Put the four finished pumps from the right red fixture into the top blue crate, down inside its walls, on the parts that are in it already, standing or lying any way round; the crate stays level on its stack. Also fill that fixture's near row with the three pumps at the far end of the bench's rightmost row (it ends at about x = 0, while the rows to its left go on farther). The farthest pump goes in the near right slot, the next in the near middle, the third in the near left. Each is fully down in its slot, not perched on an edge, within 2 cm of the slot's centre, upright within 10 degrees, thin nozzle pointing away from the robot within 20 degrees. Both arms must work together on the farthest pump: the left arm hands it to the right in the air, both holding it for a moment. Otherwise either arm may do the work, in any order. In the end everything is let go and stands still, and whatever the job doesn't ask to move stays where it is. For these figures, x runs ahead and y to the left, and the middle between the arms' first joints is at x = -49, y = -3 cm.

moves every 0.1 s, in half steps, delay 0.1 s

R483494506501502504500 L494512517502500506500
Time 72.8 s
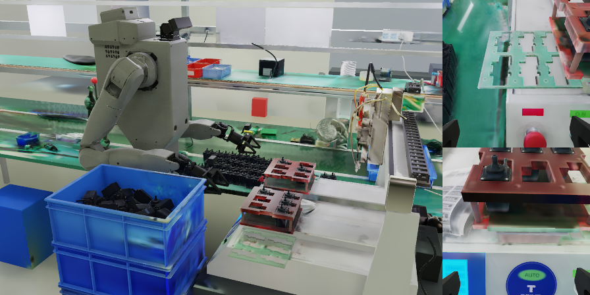C520 R502691638586539468466497406090e354676698 L546691753587539469466500406089e395677804

R465490515502502506500 L489524534505500513500
R430476530502506512488 L477548570510500526490
R402478540505510519489 L470562598514500533490
R390468555506504523485 L466572611516500537486
R389468564507498525491e399424520 L462574610516500539491
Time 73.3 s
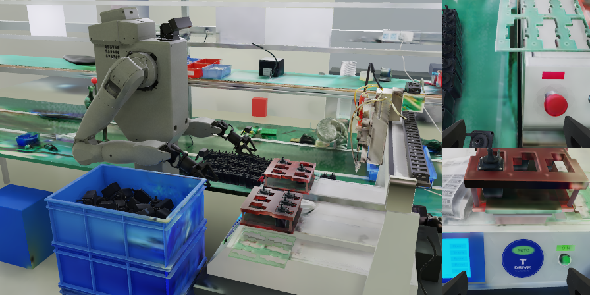C520 R486683645579549464462495408072e343668702 L541702769576559472466499406075e394675811

R404466576505480526486e395424470 L466568600515500535489
R416466591506462528491 L470562592514500531494
R444472591505450526490 L479544565508500523494
R465478585506448521495 L486530548506500515500e512486549
R484482583505444519493e482486347 L494514524503500508500e510488539
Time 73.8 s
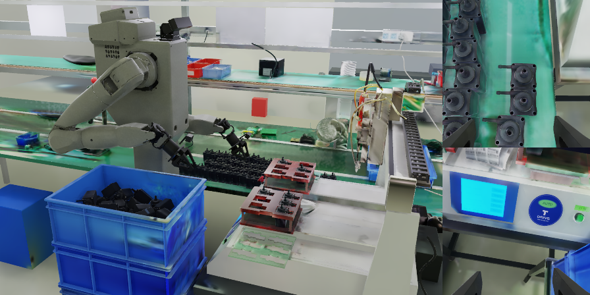C520 R469676663574566487489493401052e324655691 L534716787559577477466498406061e395672822

R489482585504440518500e496480299 L499504513
R496482587504434518495e534450181 L500500506
R497482595506426521500e595420092
R494484600505418524495e633406076
R491482610506410528500e671390066 Le507494519
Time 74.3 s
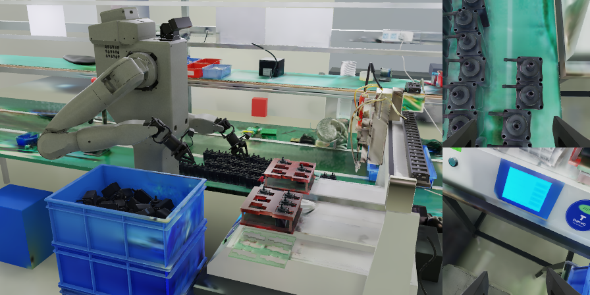C520 R469673674571570507513497401043e325652663 L534716789559578478466499406061e396670827

R485486604504412528500e684382085 Le506492523
R480490595500416530500e692376112
R475496577498426529500e676380156 L499502496
R470500558495436527500e658384201 L498502494
R468504541494446525500e638390244
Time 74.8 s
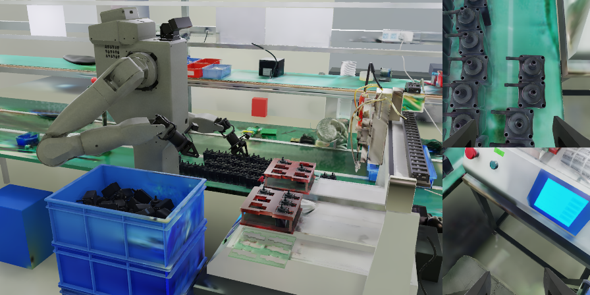C520 R472670684567570525534501406041e335649636 L534717790558578479466499406061e397669829

R468508529492456524500e618398288
R470508517492464520500e597410330
R475508507492472518500e576424370
R480508499492482514500e554442410
R490504495494490507500e531462446
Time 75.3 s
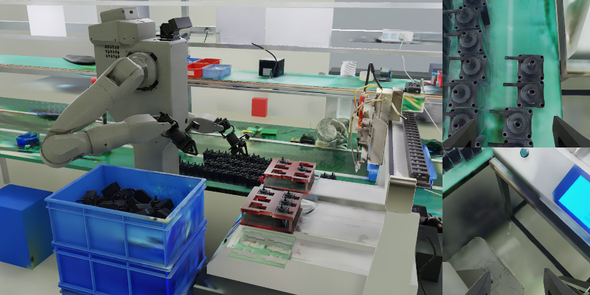C520 R468670688554577534550503414041e347640613 L534717790558579479467499406061e397669829

R498502494
hold
R497504503
R497504503
R497504503
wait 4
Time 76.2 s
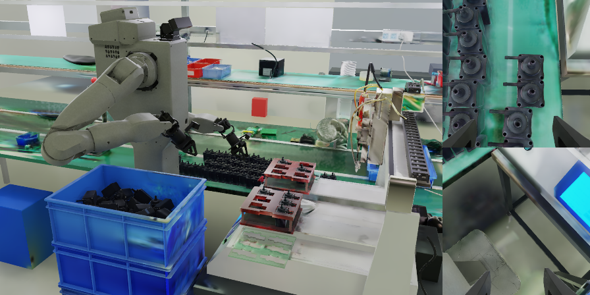C520 R468670687554577534551502414041e351637607 L534717790558579479467499406061e397669829

R514498491503500501500
R528494479
R562486454506500500495e554482455
R586480438508502499495e572474441 Le507494519
R605476421508500499495e584472439 Le508492523
R622470408510500498500e587480447
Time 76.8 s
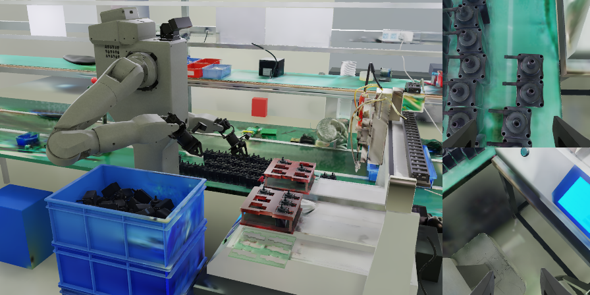C520 R481669679551576540551510415034e360635601 L533717790558579479466499406061e397669831

R632470400510498498500e597476445
R642468392508494499500e607472443
R654468379504486499500e625462439 Le508492523
R667464364500478500500e642458439 Le510490528
R682466346494466500495e662450436
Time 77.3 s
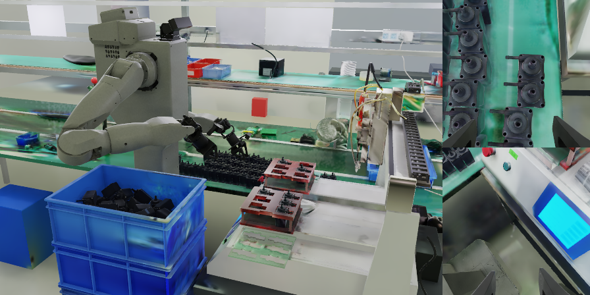C520 R494668670549575545554514417034e371633595 L533717790558579478466499406061e398668832

R700466326487454500495e686446438
R715468303477440500500e712440439 L502506489501496504487
R731470283468426501500e739436444 L504512477502494506487e519512493
R743472263460414502500e764434452 L510518458500492506479e527522481
R757474243455402504500e789432462 L514522457500492506486
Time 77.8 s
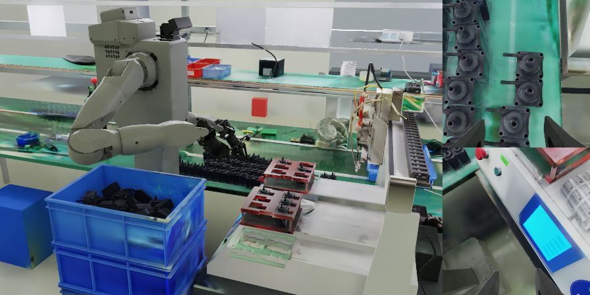C520 R506668662545575549563512423028e383631592 L534719786556581482470500405040e400669832

R754494247451400505500e793442473 L518522474500494504490
R749514250447398507500e795450485 L515524482
R731526266450404508500e778458491 L509522495e521498522
R710538284450412510500e759464498 L506520498e521492535
R689540300450418510500e739466501 L507516502
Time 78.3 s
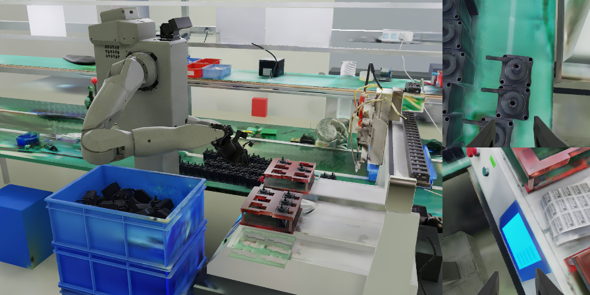C520 R520670652541575552574506433028e395631590 L536725781554582482472498404031e404672829

R664542320454426513500e717468503 L508516505
R639542340456436514500e692470506 L504512499
R615540362460444513500e667472507 L503504497e519488534
R595530382464454513500e641474506 L504498499e519488534
R573518403470464511500e613476505 L503498503
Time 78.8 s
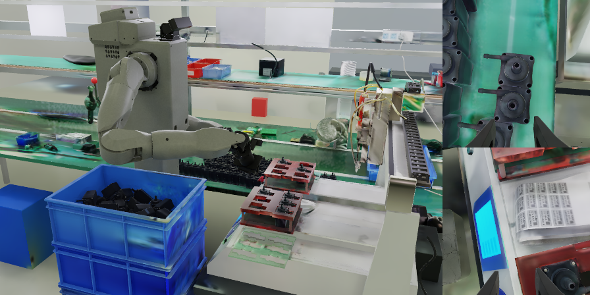C520 R534676639529581551587501450028e411630590 L536728781554582483472498404031e407671833

R556506426477476508500e583478506 L505498507
R540494453484486504500e555484503 L501500504
R525484482496496500500
R509486501
hold
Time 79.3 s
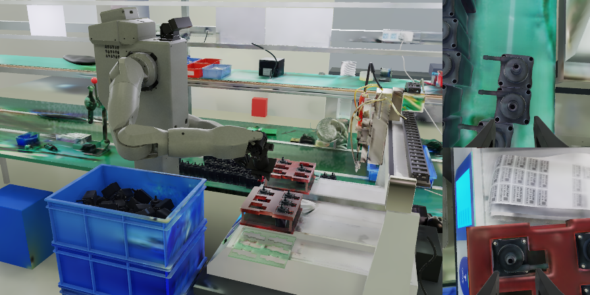C520 R542676630521587545591499459028e423628591 L537727782554582484472499404031e408671835

hold
hold
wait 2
R498518505 L506518500
R495538510 L514536497
R495550515500500500494 L515544494500500500492
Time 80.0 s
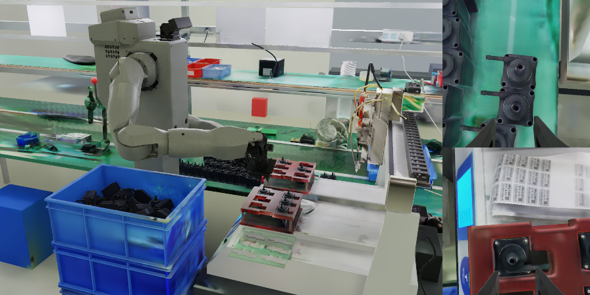C520 R541679630521587545591499459028e423629591 L538731783554582484473499404031e410671836

R497552516500500500494 L517538489500500500492e533502514
R502534510 L512526493e532496522
R504520505 L509518497
R504508500 L507506502
L502502493
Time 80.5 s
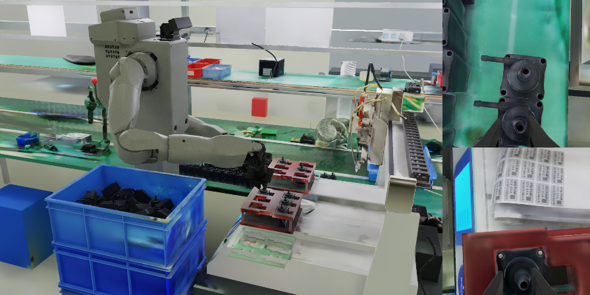C520 R541687633521586546591500460022e422632593 L541737783555582485474500404022e414671838

R502498499498500501479 L497500492500502500478
R503498501498500501479 L498500494500502500478
R501500502500500500489 L498500494500502500490
R499502503500500500489 L497500492500502500490
R501500502500500500489 L498502494500500500490
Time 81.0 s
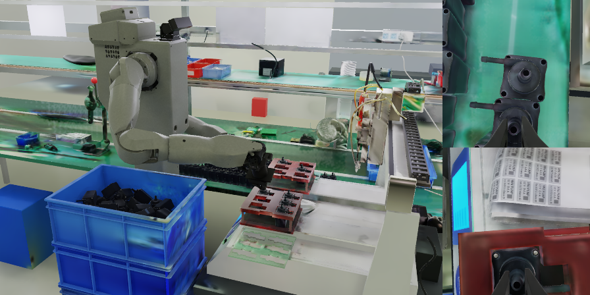C520 R541687632521587545591499459012e423632593 L541737782555582485473500404011e415671838

L498502494
hold
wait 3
R500482500 L499480498
R500464500 L499462498
R499444498 L503440501e503486526
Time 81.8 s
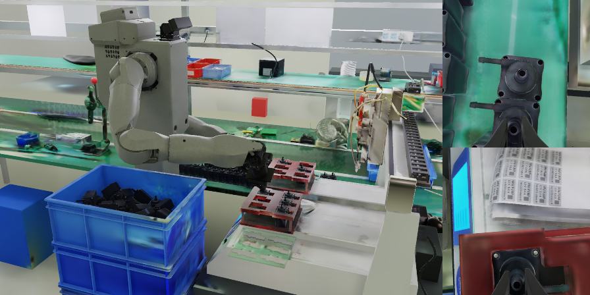C520 R541686633521587545591499459012e423631592 L540735780554583484472499404011e415671839

R498426501 L507428512e509480535
R500414500 L509418518501500491490
R501414497 L513410519500500483490
R495396491 L505398502494500472490
R486378486499496498490 L501386491491502463490e474456552
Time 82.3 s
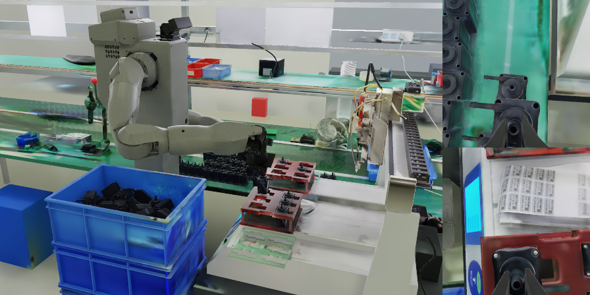C520 R540668634519587546592501460012e421624589 L541715779562576481472498404011e414667844

R451386467499486496490 L494400455493510470490e500466545
R423404452499480496490e433448467 L492420426498518484490
R392430439497476499490e409446467 L494426396496522489490
R384450440498476501490 L497420388495522487490
R379460442499474503490 L503424392497522486490
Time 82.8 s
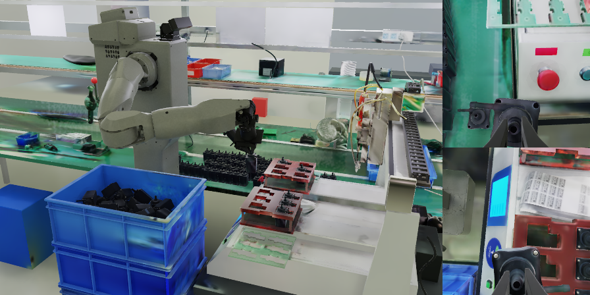C520 R521645625512587549598499478012e409612583 L537695758568565467458497409011e418665848

R378458441498474501490 L504428394497524486490e580516498
R378462436497474499490 L506432400500524487490e594512501
R372470436498472501490 L508434405500526489490
R365480435498470501490e389416500 L511440413501524491490
R361490434498468501490e388410507 L508448418499524492490
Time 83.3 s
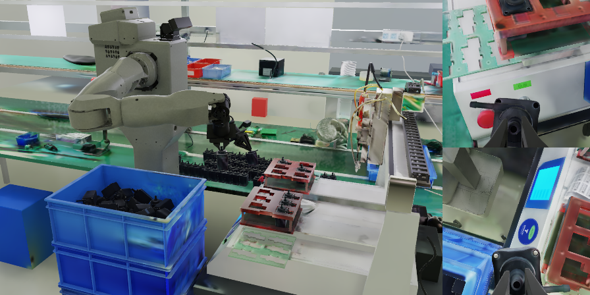C520 R493638613500587550600498503012e386597580 L535682732563560451439500421011e436669845

R354500432498466501490e387406516 L507456425500522494490e598500494
R350500429498466501490e389400524 L509460433502520495490e605492495
R369520433497470497490e406410524 L515466441504520494490e605488495
R373558440499470498490e422418525 L517466443504520494490
R394610460500480506490e452452515 L513468444503520497490
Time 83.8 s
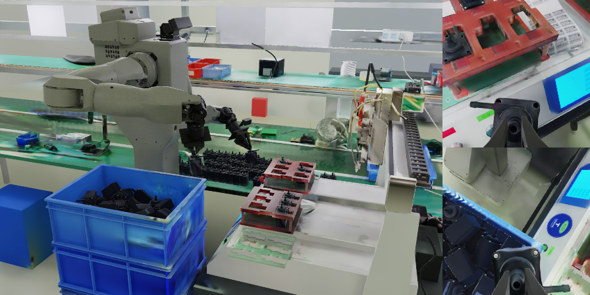C520 R468642601489587548596497527012e369584582 L534675714553560440424502435011e457670841

R434626477500490506490e485488506 L512470446500518496490e591482488
R473606495 L508472448501518497490e593474493
R495578504 L511474453503518497490e593470493
R505550502 L523470458504516494490
R506538500 L517472453502518495490
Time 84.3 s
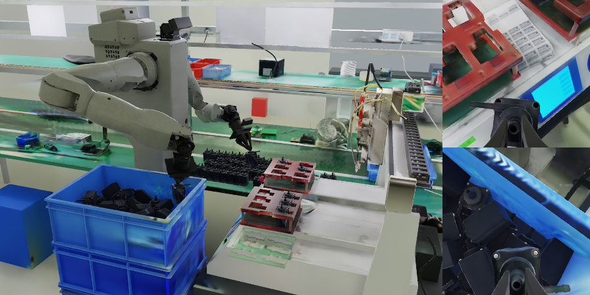C520 R460666599484587547595500531012e366582583 L533671701542561433414503449011e475666837

R499522498500500500517 L510474452501516497490e580468481
R499506498500500500517 L508478452501516497490e583462482
R502480499499500498515 L512472451501518497490e586460479
R502462499 L523468451502518495490e584460473
R512436498500502500500 L520468450502518495490e582460468
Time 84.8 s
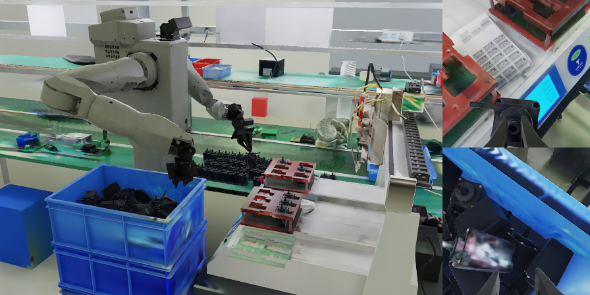C520 R460665599484586548595500531028e368584583 L532668688529563428407504465011e494660830

R523416492498506501500 L512470446501518497490e577460465
R563434492499514496500 L513470444501518497490
R590462490499520498500 L514466439501520497490
R614490496502524499500 L514466439501520497490e577450455
R627502502501524497500 L511470443501518497490e578438458
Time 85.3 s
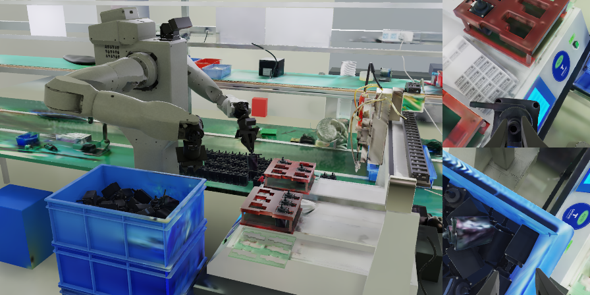C520 R476653596491587549599500517028e374589582 L532664676518565426402504480011e508652822

R632506498501526497500 L510468435501522497490e580432451
R637506494501528497500e603600502 L515462426503524497490e582430438
R644508492501530497500e610596509 L518458415503526497490e582426423
R647518493502532499500e618588514 L510456407503530497490e581420415
R651534493503532501500e627580519 L511460398506530498490e579416401
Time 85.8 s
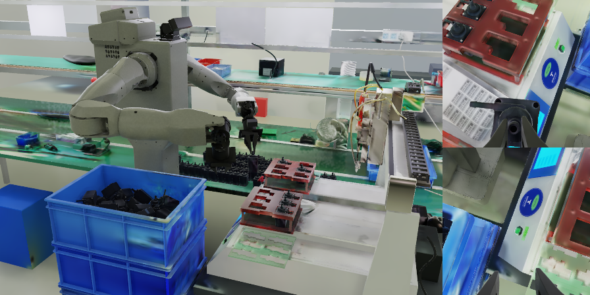C520 R503655594503587549600499496028e395608582 L531662663504568427400503497011e522640810

R660530494502532499500e632568524 L513464391509530497490e576412387
R666524492501534497500e636556529 L517466383513528495490e569406370
R669522489500534496500e636546533 L518468376514526493490e563400359
R662526489501534497500e635536538 L520474369516524492490e554396346
R659530491501532497500e635530542 L518478363521522492490e542392335
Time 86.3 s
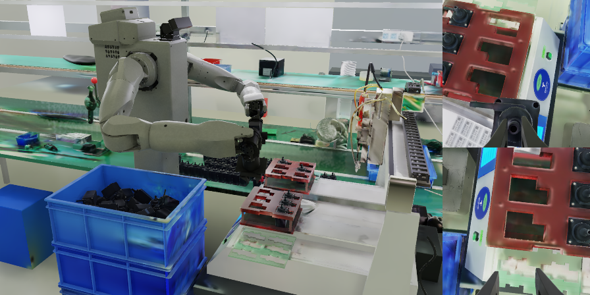C520 R536664591515587547595500470028e421620588 L532660642490576435401502517011e534624786

R628540500501526497500e609526541 L519492367520518491490e525402337
R599550508501518497500e585524539 L517502372518514491490e510414343
R550548514500508500500 L514512399511510494490e500440379
R517540513 L509518426505506496490e494466415
R503528501 L506512457
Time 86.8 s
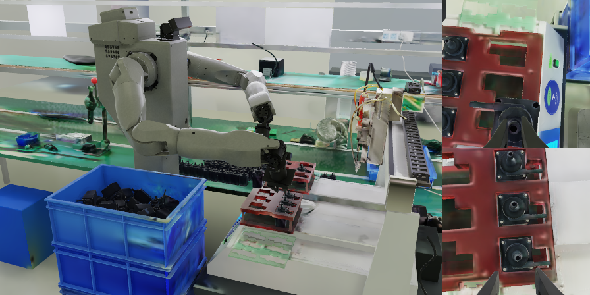C520 R553673594520587546592499460028e436625594 L535664622489582444403504525011e537612764

R500520496 L501506480
R500516500 L507514491
R501518502 L507514489
R501514502 L501508491
R500508500 L495502493e500494496
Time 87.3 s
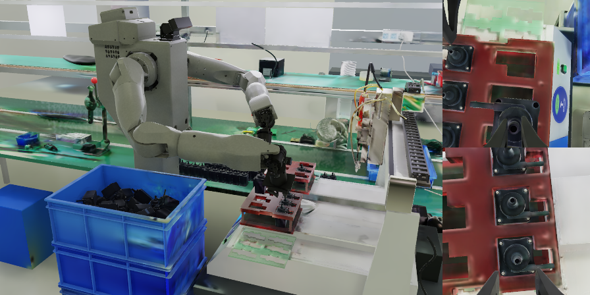C520 R553677593521587545591499459028e437626595 L536666620489582444403504525011e536611759

L497498497e502492499
L501494497
L507488495
L507488495
L503492497
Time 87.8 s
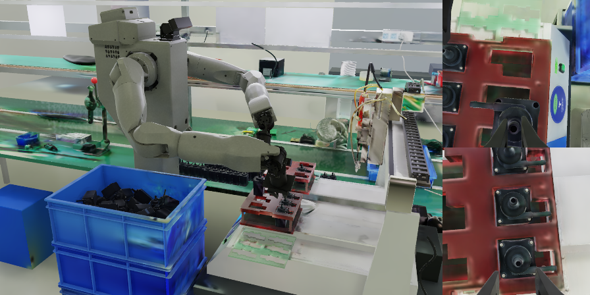C520 R553677593521587545591499459028e437627595 L535668620488582445403504526011e536611758

L503494497
L503494497
L502494499
L500496500
hold
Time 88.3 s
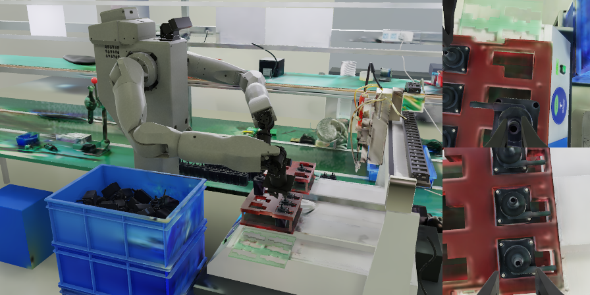C520 R553677593521587545591499459028e437627595 L535667619489582444403504526011e536610758

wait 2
L498502494
L498506490
L495508487
L493510488498500501490
L495514491
L497518492
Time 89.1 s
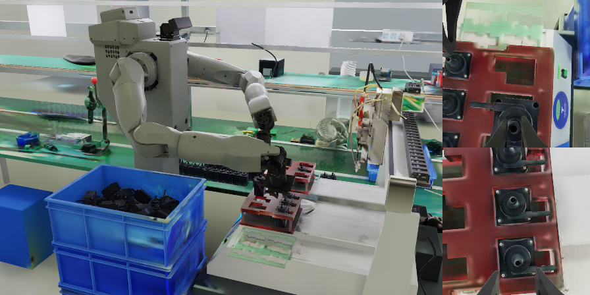C520 R553677593521587545591499459028e437627595 L535667617489581443403504525011e536611756

L499520492
L496520495
L493524498
L494528502
L497530503
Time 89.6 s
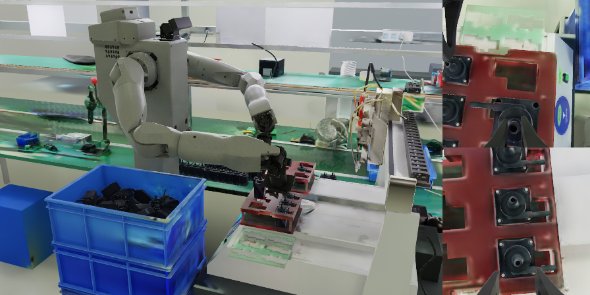C520 R553677593521587545591499459028e437627595 L535669615488581442403504525011e535612755

L497530503
L496532506
L496532506
L496534506
L496536506
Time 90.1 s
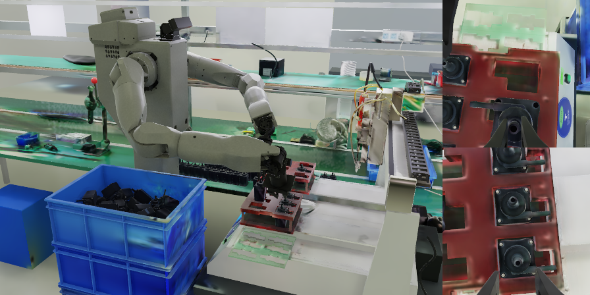C520 R553677593521587545591499459028e437627595 L536671615488580441403504525011e534613755

L495540508
L500500500500500500490
L500500500
L499506503
L499508503
L499502503
L499498503
L501494502
L498492507
L498494511
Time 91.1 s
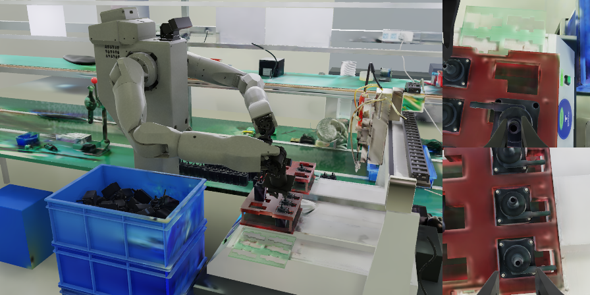C520 R553677593521587545591499459028e437627595 L535670614488580441403504525011e534613755

L497496516
L502500518
L501498519
L498498518
L499500513
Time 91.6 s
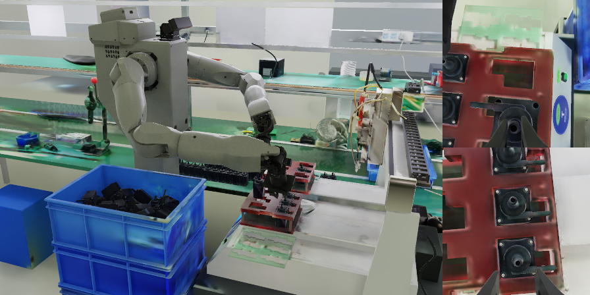C520 R553677593521587545591499459028e437627595 L534669618488580441403504526011e535613758

L501508504
L501512497
L500516494
L499520496
L494524500
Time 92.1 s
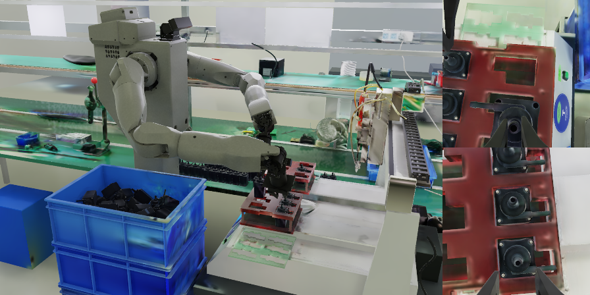C520 R553677593521587545591499459028e437627595 L535669617489580441403504524011e535613758

L494528502
L497528503
L497530503
L495532504
L493534505
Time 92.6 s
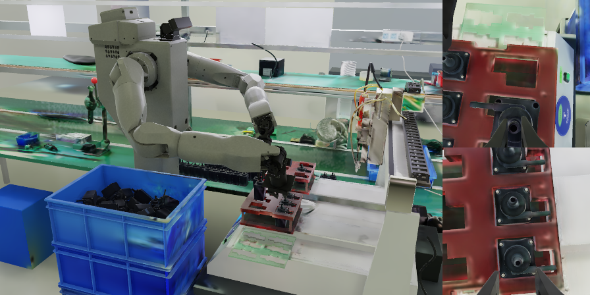C520 R553677593521587545591499459028e437627595 L535672617488579440403504524011e535615757

L493534505
L495532504
L496532506
L496530506e491524499
L495532504e489526500
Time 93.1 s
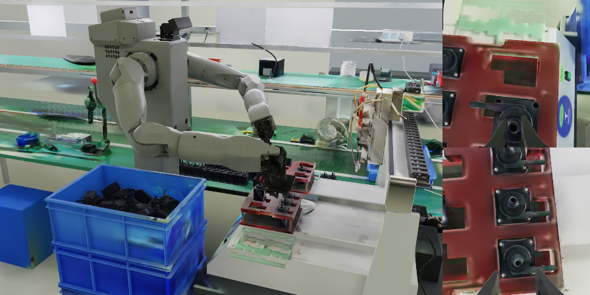C520 R553677593521587545591499459028e437627595 L535676617489580441403505525011e534617757

L492532503
L492526503
L495522504
L495524504
L497526503
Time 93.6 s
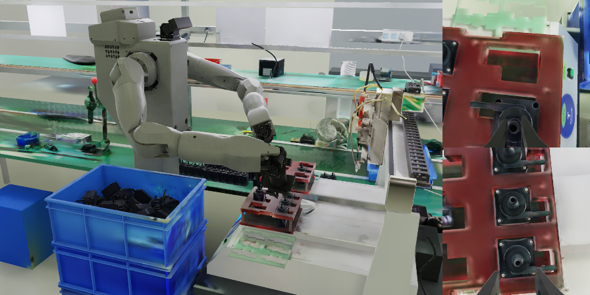C520 R553677593521587545591499459028e437627595 L535680617489580440403504524011e532620757

L495530504
L493530505e489524498
L491532505e489524498
L491532503
L495526504
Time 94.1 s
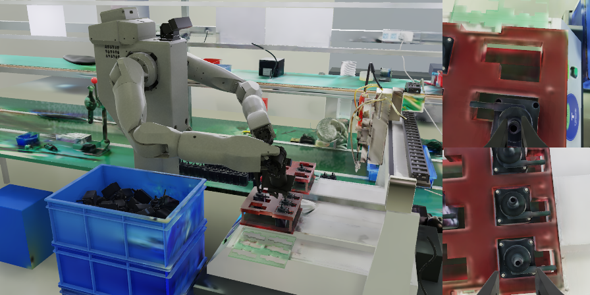C520 R553677593521587545591499459028e437627595 L535685617489579440403505525011e531623757

L495524504
L495528504
L495528504
L494532507
L492532507e489524498
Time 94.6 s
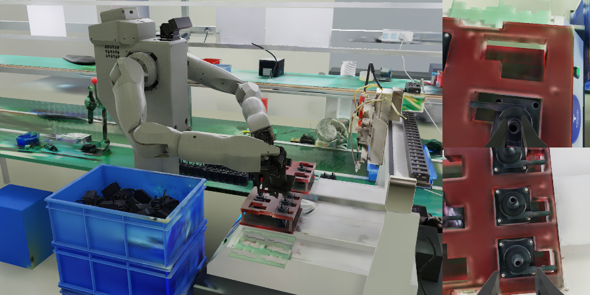C520 R553677593521587545591499459028e437627595 L535686616488579440403505525011e530625756

L492528507e489522500
L492528507
L492524507
L493524509
L493524509
L493524509
L493524509
L493522509
R501516502 L493522509504502500518
R502534506 L495522508504502500518
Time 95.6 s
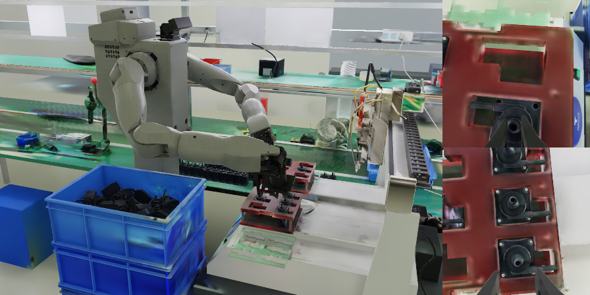C520 R554678593521587545591499459028e437627595 L535687616488578439403505525013e529626756

R502544506501500502494 L495522508504500500515
R502546512503498501494 L496516506
R504532511 L496516508
R503520508 L496516508
R501508504 L496516508
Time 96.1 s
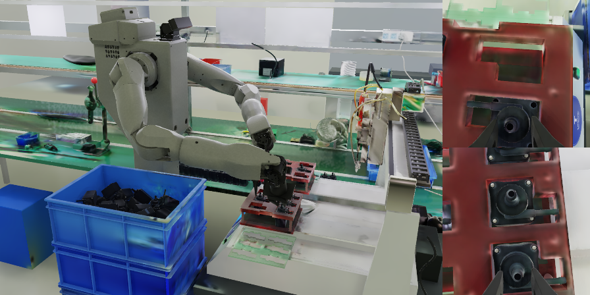C520 R554686594521587546591499459022e438630597 L535687616488579440403505526027e529627756

R501504504 L496516508
R501502502500500500479 L496516508
R501502502500500500479 L496516508
R501500504500500500491 L496516508
R501500502500500500491 L496514508
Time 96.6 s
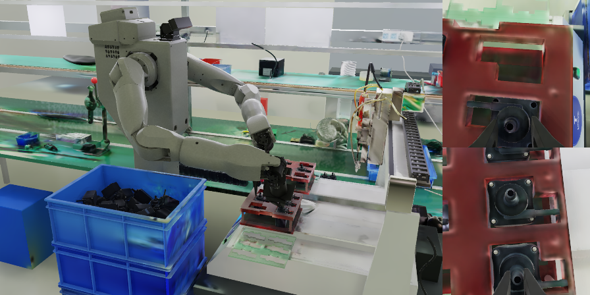C520 R554687594521586546591499459011e438630597 L535687616488579440403505525027e530626757

R501500502500500500491 L496516508
L496516506
L496516508
L496514508
L496514508
L496516508
L496516506
L496516508
L496516508
R500482500 L499498513
R500464500 L498480518
R500444500 L498452535497500503500
R500430500 L502424546489498504500
R500416500 L502422559479492506500
R501414497 L500434568472488506500
